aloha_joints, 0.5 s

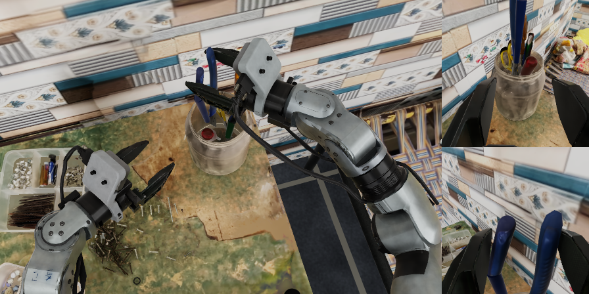R joints -82 -39 28 21 56 29 23, 447 -5 315, 65 76 -10, 76 -65 0, 52. L joints -48 58 -11 -6 -56 35 -35, 363 88 236, 55 -80 -22, -82 -57 1, 49. Camera 129 43 828, 36 -8 -93, -23 -97 0
[-0.835, 1.008, -0.200, -0.096, -0.981, 0.614, -0.605, 0.60, -1.424, -0.683, 0.484, 0.373, 0.974, 0.500, 0.404, 0.64]

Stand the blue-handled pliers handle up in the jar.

[-0.835, 1.008, -0.200, -0.096, -0.981, 0.614, -0.605, 0.61, -1.204, -0.565, 0.514, 0.418, 0.735, 0.223, 0.438, 0.14]
